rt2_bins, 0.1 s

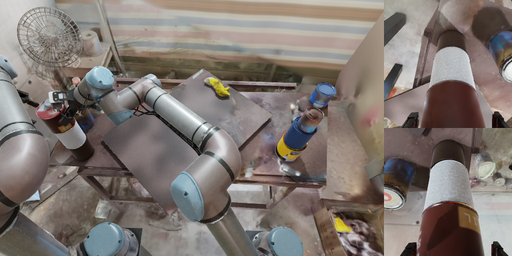R 436 530 332, 5 70 -71, -100 9 1, 88. L 430 643 333, 14 -58 -81, 97 26 -2, 87. Camera -122 34 1061, 57 -1 -82, 2 -100 3

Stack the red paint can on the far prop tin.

0 126 117 138 128 128 128 0 125 139 138 136 130 128 0
